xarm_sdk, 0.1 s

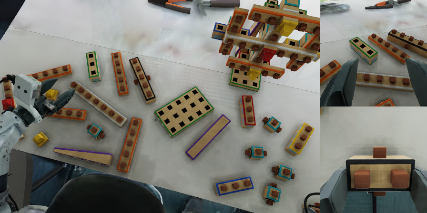R 159 -430 33, 34 1 -94, -2 -100 -2, 63. L 301 278 143, 90 -30 -31, -31 -95 1, 55. Camera 90 -33 687, 37 9 -92, 24 -97 0
right.set_servo_cartesian([159.3, -430.0, 32.6, -179.1, -19.7, -1.5])
right.set_gripper_position(652)
left.set_servo_cartesian([301.2, 278.0, 143.3, 177.8, -71.7, -16.0])
left.set_gripper_position(569)

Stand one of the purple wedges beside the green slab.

right.set_servo_cartesian([159.8, -431.1, 26.3, -179.0, -18.9, -1.4])
right.set_gripper_position(233)
left.set_servo_cartesian([301.3, 278.1, 143.5, 177.8, -71.6, -15.9])
left.set_gripper_position(574)
